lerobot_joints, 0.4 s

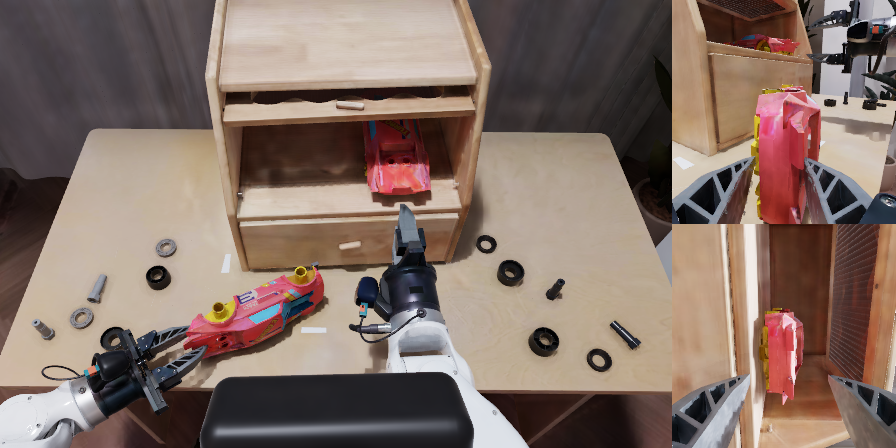R joints -104 -68 62 -117 -80 32 4, 461 -119 202, 100 4 -1, 1 -1 100, 58. L joints 110 -47 -82 -78 -43 -32 -60, 332 213 62, 54 -84 -5, -84 -54 1, 32. Camera -4 2 853, 58 -2 -81, -2 -100 1
{"right_j1.pos": -103.9, "right_j2.pos": -67.7, "right_j3.pos": 61.9, "right_j4.pos": -116.8, "right_j5.pos": -79.7, "right_j6.pos": 31.6, "right_j7.pos": 3.7, "right_grip.pos": 67, "left_j1.pos": 109.9, "left_j2.pos": -46.6, "left_j3.pos": -82.5, "left_j4.pos": -78.2, "left_j5.pos": -42.9, "left_j6.pos": -32.1, "left_j7.pos": -59.7, "left_grip.pos": 37}

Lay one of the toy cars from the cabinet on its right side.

{"right_j1.pos": -103.9, "right_j2.pos": -67.7, "right_j3.pos": 61.9, "right_j4.pos": -116.8, "right_j5.pos": -79.7, "right_j6.pos": 31.6, "right_j7.pos": 3.7, "right_grip.pos": 67, "left_j1.pos": 108.3, "left_j2.pos": -46.9, "left_j3.pos": -81.9, "left_j4.pos": -76.0, "left_j5.pos": -43.1, "left_j6.pos": -32.7, "left_j7.pos": -61.2, "left_grip.pos": 0}
